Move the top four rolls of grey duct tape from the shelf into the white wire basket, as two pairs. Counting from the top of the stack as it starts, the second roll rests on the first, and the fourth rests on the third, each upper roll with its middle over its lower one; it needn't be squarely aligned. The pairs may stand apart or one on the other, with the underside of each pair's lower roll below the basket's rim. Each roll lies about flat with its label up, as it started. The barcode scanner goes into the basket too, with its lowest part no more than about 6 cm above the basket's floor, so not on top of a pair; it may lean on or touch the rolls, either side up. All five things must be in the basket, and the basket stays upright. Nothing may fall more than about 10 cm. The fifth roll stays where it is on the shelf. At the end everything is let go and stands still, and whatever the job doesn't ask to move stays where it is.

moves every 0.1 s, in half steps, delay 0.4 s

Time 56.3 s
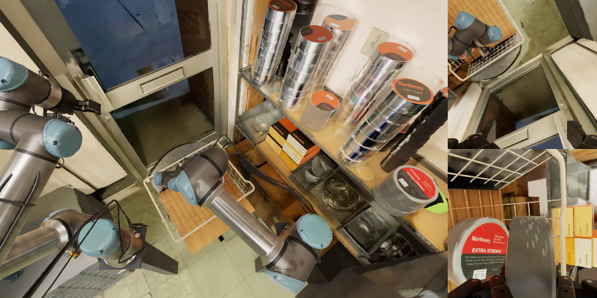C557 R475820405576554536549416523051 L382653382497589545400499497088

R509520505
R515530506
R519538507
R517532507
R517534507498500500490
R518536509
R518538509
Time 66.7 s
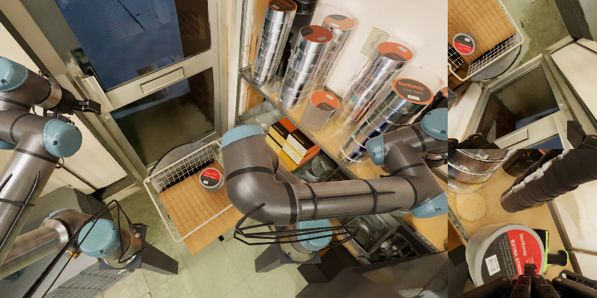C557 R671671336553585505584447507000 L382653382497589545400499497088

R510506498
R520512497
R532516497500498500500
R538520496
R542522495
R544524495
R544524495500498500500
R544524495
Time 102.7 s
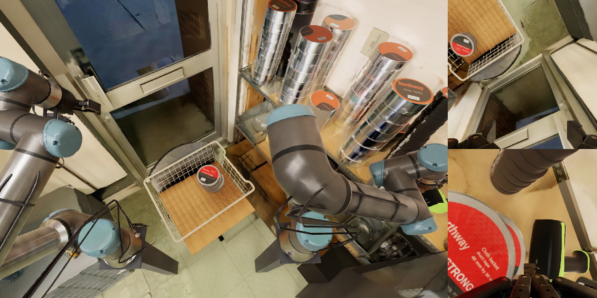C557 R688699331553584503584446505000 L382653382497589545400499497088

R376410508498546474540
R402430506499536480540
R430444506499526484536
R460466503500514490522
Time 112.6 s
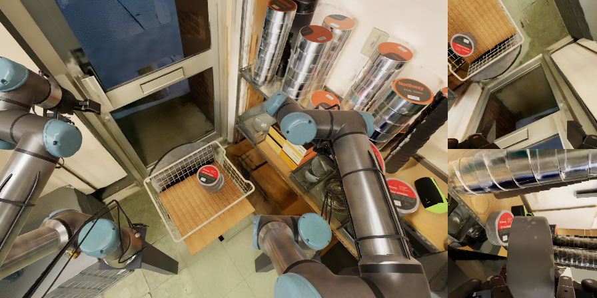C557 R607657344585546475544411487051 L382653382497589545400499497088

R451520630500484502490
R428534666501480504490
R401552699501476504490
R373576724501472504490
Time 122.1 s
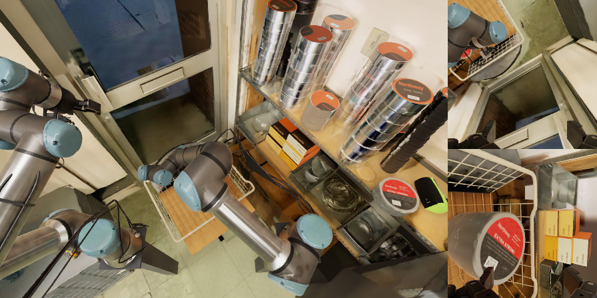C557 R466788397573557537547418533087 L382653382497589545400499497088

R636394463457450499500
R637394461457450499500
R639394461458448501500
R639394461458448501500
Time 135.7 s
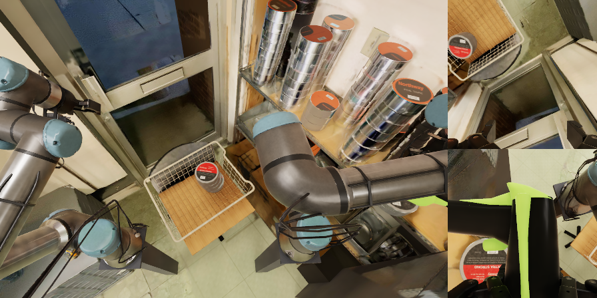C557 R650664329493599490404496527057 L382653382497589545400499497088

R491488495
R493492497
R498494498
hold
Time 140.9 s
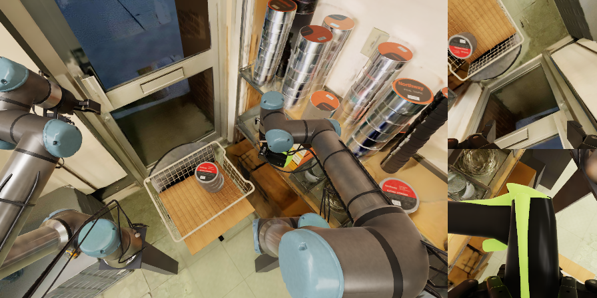C557 R546711376510599496461500408056 L382653382497589545400499497088

R290642555500452500490
R266670533500448500490
R311642519500458500490
R287672497500454500490
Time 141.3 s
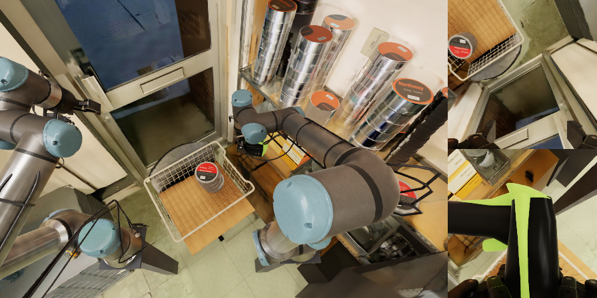C557 R523724391510599498482500402056 L382653382497589545400499497088

R344630489500466500490
R320662467500462500490
R302690442500456500490
R339658448500464500490
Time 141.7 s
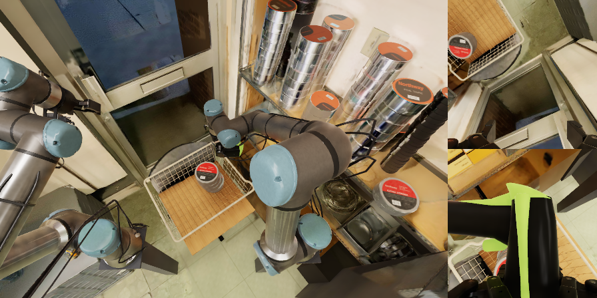C557 R497741396510599500501500400056 L382653382497589545400499497088

R329682425500460500490
R336694405500460500490
R374654422500468500490
R377664407500468500490
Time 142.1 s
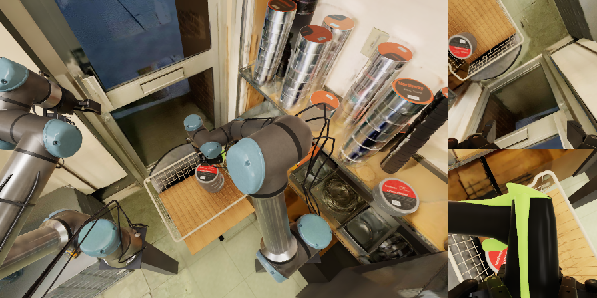C557 R476760393510599501518500402056 L382653382497589545400499497088

R388662399500470500490
R398658395500470500490
R415642403500474500490
R437610423500480500490
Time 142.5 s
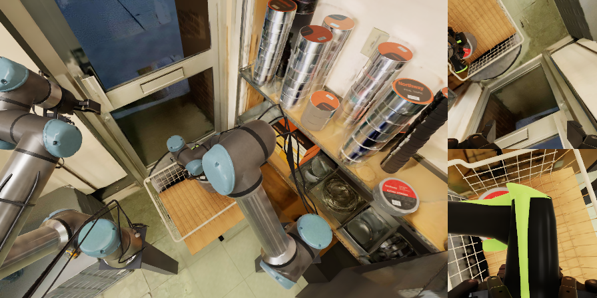C557 R457781383510599503533500405056 L382653382497589545400499497088

R461574448500486500490
R477544469500492500490
R489524486
R495512495
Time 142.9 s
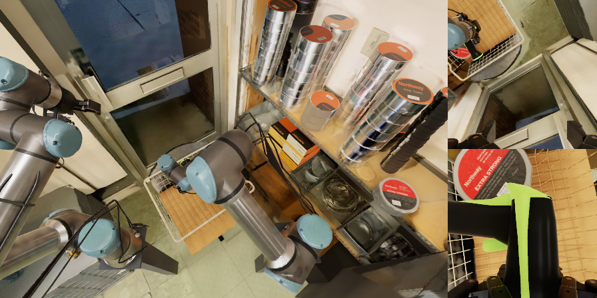C557 R444799371509599504544500410056 L382653382497589545400499497088

R498506498
R498504500
hold
hold
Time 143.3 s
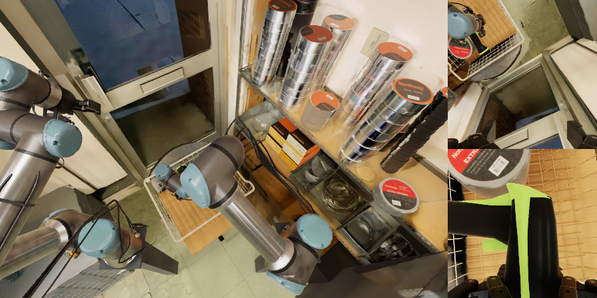C557 R441806366509599505547500412056 L382653382497589545400499497088

hold
hold
hold
R500512500
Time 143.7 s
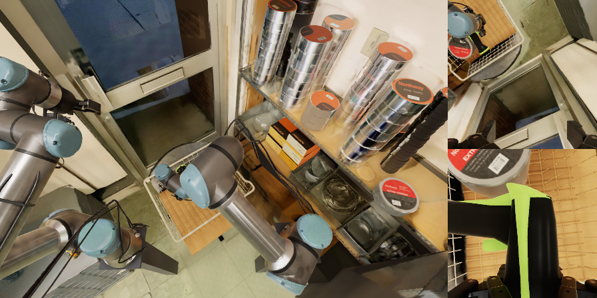C557 R440807366509599505548500412056 L382653382497589545400499497088

R500524500
R500534500
R500542500
R500546500
R500548500
R500546500
R500546500
R500548500
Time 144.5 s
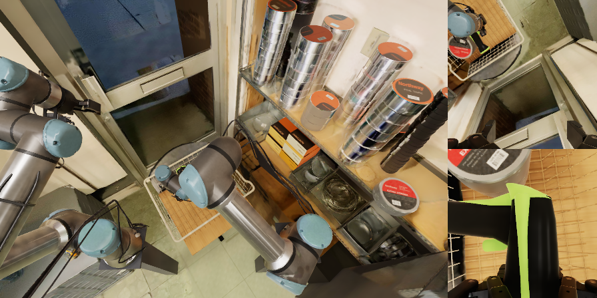C557 R440810366509599505548500412056 L382653382497589545400499497088

R500548502
R500550502
R500550502
R500550500
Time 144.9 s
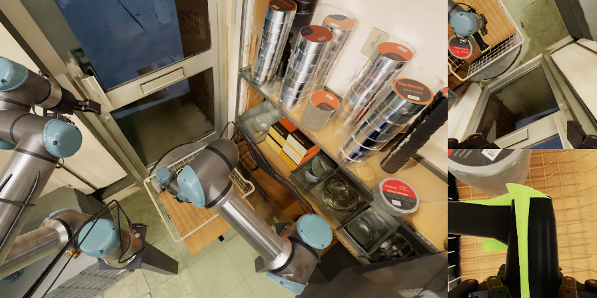C557 R440816366509599505548500412056 L382653382497589545400499497088

R500546500
R500546500
R500546500
R500548502
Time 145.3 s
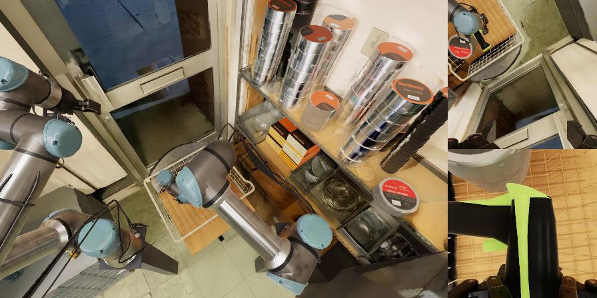C557 R440822366509599505548500412056 L382653382497589545400499497088

R500550502
R500550502
R500550500
R500548500
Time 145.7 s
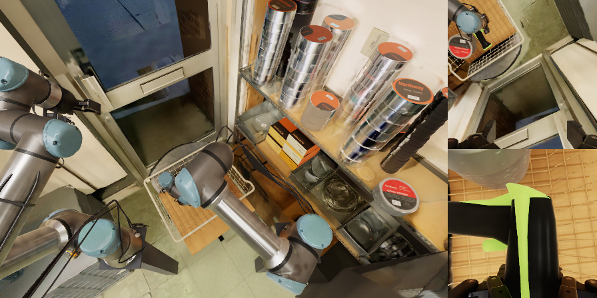C557 R440828366509599505548500412056 L382653382497589545400499497088

R500548500
R500548500
R500548500
R500548500
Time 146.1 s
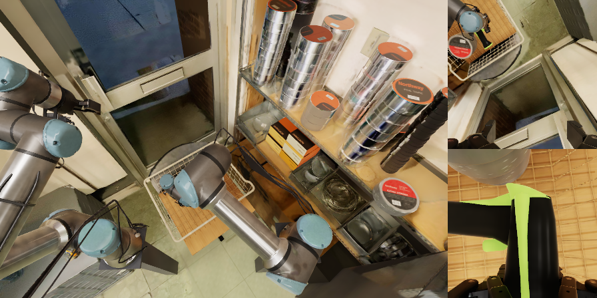C557 R440834366509599505548500412056 L382653382497589545400499497088

R500548502
R500548502
R500548502
R502548500
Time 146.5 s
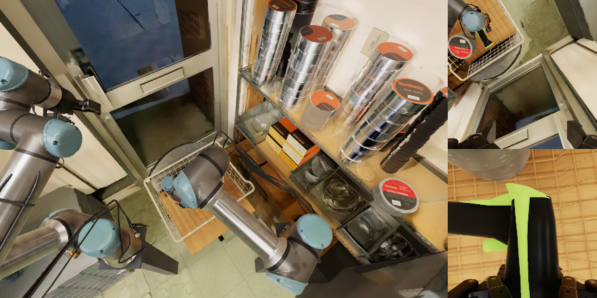C557 R440839366509599505548500412056 L382653382497589545400499497088

R502548500
R502548500
R500548500
R500550502
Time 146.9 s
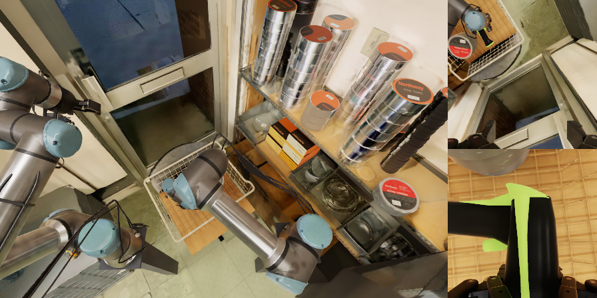C557 R440845366509599505548500412056 L382653382497589545400499497088

R500550502502500500490
R500548502
R500536502502500500531
R500524500502500500531
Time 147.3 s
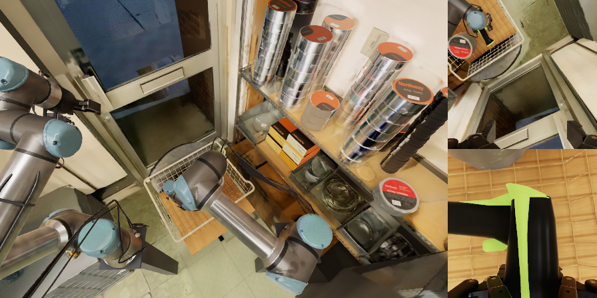C557 R440851366509599505548500412056 L382653382497589545400499497088

R500512500500500500531
R500506500500500500531
R500502498500500500525
R500502498500500500511
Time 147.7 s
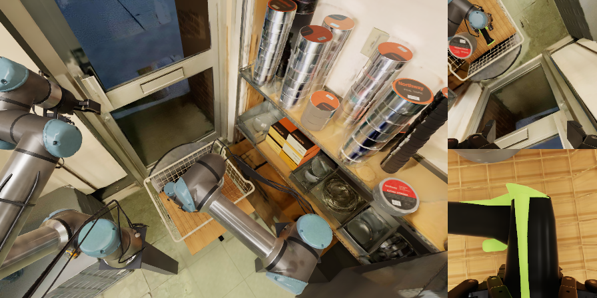C557 R440857367509599505548500412056 L382653382497589545400499497088

hold
hold
hold
hold
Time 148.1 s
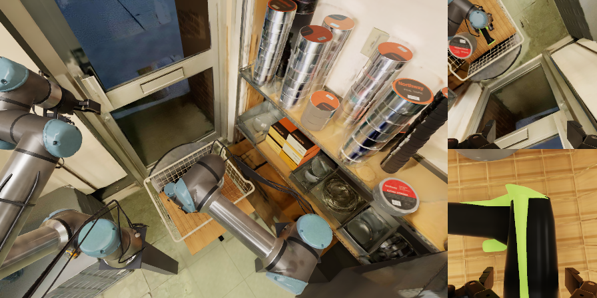C557 R440858367509599505548500412087 L382653382497589545400499497088

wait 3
R500454500
R500410500
R500362502
R498328502
R500360502
R500350500
R502344500
R502326500
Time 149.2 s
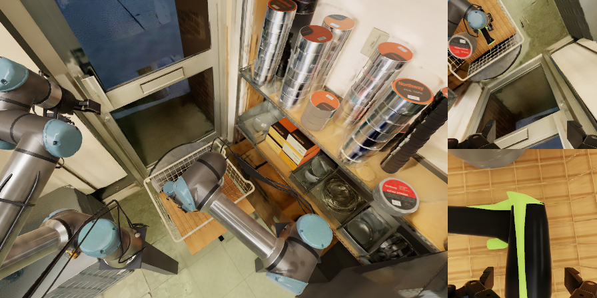C557 R440850366509599505548500412087 L382653382497589545400499497088

R500312500
R500352500
R502396500
R502440500
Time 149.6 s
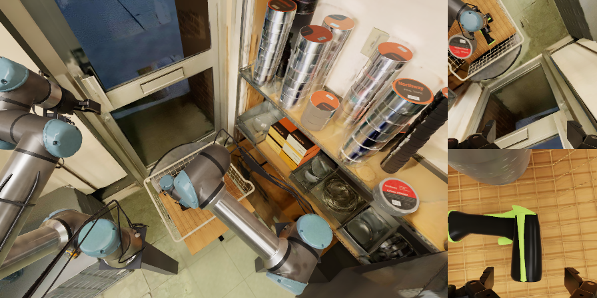C557 R440831366509599505548500412087 L382653382497589545400499497088

R502468500
R500484502
R500490502
R500494502
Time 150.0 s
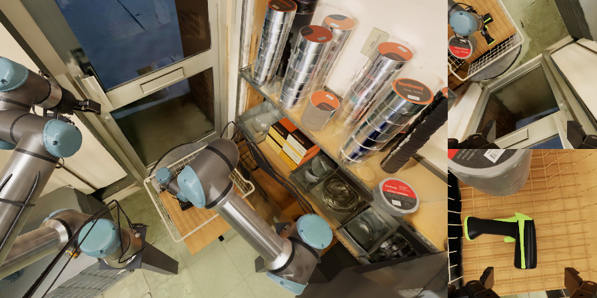C557 R440813366509599505548500412087 L382653382497589545400499497088

hold
hold
hold
hold
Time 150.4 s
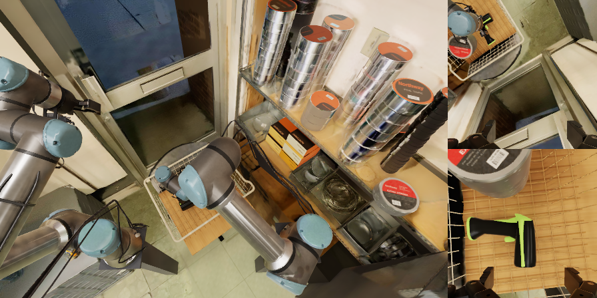C557 R440810366509599505548500412087 L382653382497589545400499497088

hold
hold
hold
hold
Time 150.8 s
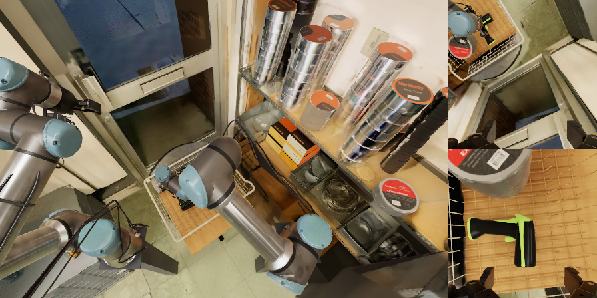C557 R440810366509599505548500412087 L382653382497589545400499497088

hold
hold
hold
hold
